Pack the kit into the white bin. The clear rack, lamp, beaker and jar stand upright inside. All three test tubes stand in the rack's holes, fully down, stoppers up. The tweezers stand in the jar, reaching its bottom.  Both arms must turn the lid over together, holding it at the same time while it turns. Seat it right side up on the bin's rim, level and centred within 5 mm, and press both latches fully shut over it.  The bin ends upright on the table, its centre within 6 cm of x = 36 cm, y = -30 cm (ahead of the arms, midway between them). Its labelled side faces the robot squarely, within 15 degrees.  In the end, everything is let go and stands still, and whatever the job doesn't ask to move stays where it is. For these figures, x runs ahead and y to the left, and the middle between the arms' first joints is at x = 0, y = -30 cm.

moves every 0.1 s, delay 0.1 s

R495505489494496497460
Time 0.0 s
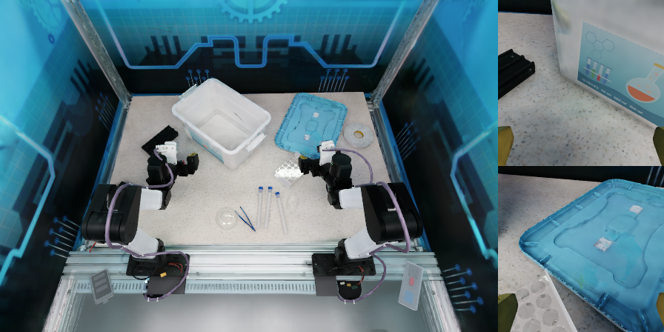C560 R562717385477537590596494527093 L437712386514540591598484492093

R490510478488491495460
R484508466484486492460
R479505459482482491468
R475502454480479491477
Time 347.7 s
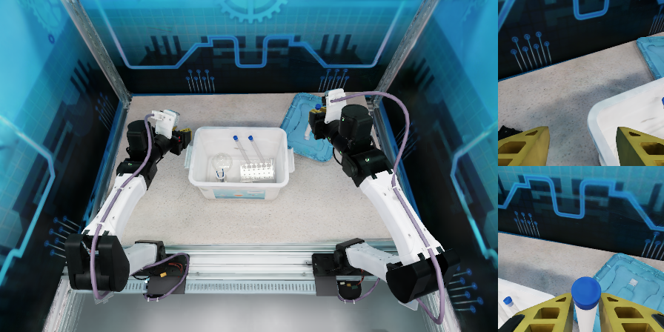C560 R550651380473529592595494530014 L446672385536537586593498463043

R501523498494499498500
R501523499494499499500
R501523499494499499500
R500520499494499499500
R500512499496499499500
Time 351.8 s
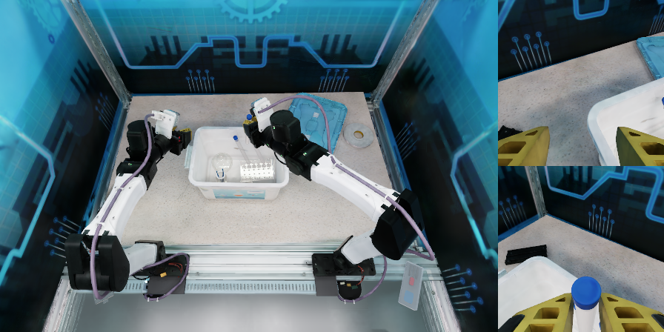C560 R501664381443529577579494561014 L446672385536537586593498463043

R483520499500498503500
R487522498499499502500
R490521498499499501500
R491518497
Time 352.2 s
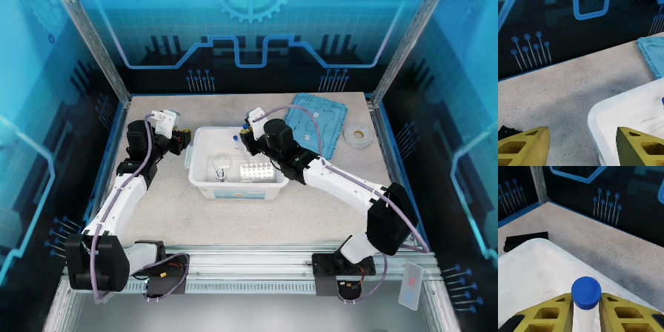C560 R498675381443534575578493562014 L446672385536537586593498463043

R490517498499500502500
R490512498501500503500
R490507499502500504500
R491507500502500505500
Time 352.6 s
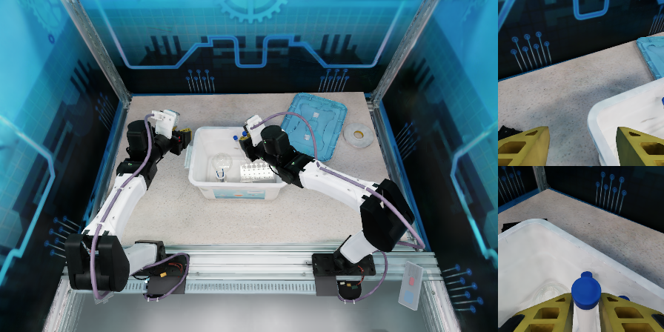C560 R498683380443537573577493563014 L446672385536537586593498463043

R492507501502500505500
R493508501502500504500
R493508500502500504500
R493504500502500504500
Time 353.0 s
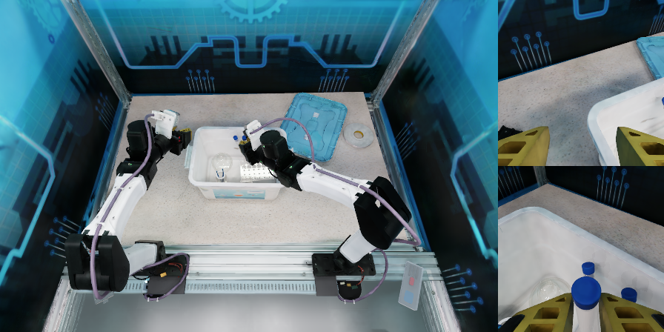C560 R497688380443538573577493563014 L446672385536537586593498463043

R494502500502500504500
R494501499501500504500
R494501499501501503500
R494503499
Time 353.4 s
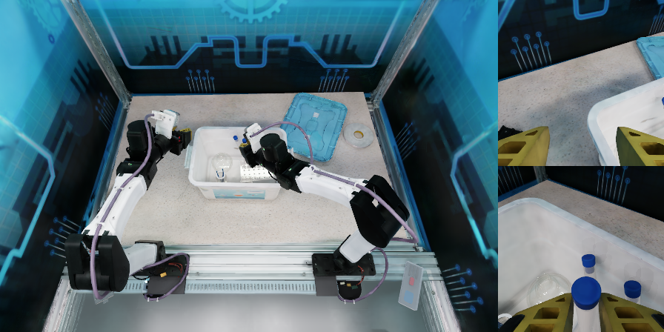C560 R498692380443538573577493563014 L446672385536537586593498463043

R495504499500501502500
R495504498499500502500
R495501498
R495499498
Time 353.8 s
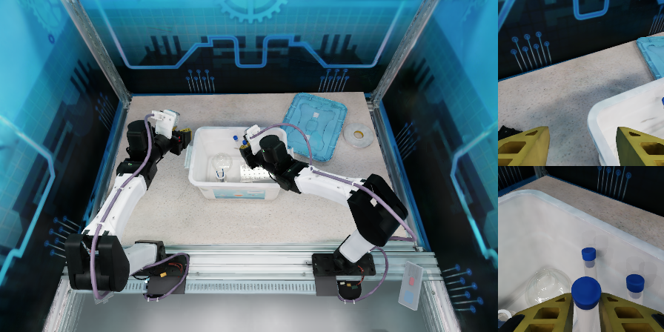C560 R498694380444539573577493563014 L446672385536537586593498463043

R495499498
R495498499
R494497499
R495497499
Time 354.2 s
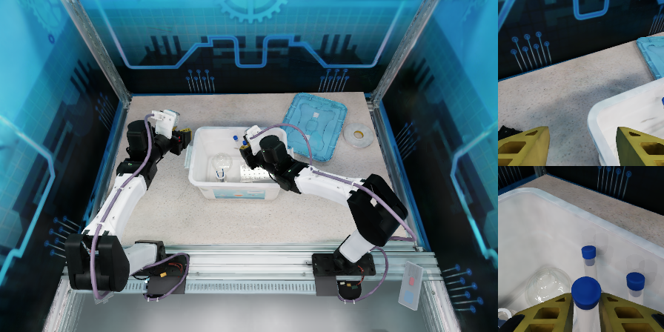C560 R498694380444540573577493563014 L446672385536537586593498463043

R496497499
R497497500
R499498501
hold
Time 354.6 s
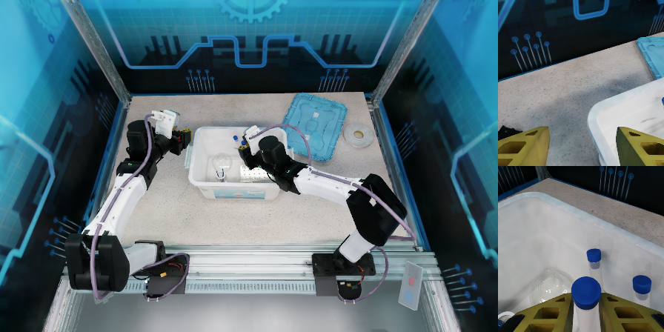C560 R496694379443538572577495564014 L446672385536537586593498463043

hold
hold
R506490495495500494500
R511481489490500489500
R511456490490501490500
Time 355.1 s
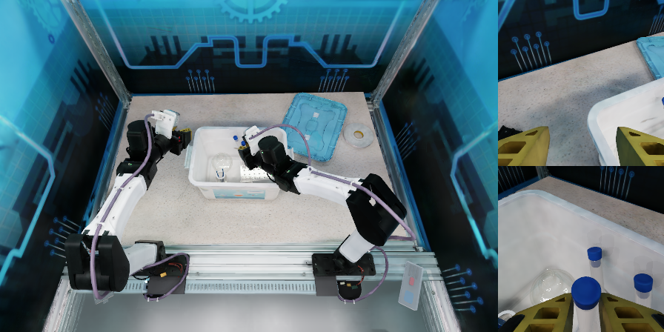C560 R497695379444542571577495564014 L446672385536537586593498463043

R509429491494501494500
R510417491495503498500
R514421489493504499500
R521442486486508499500
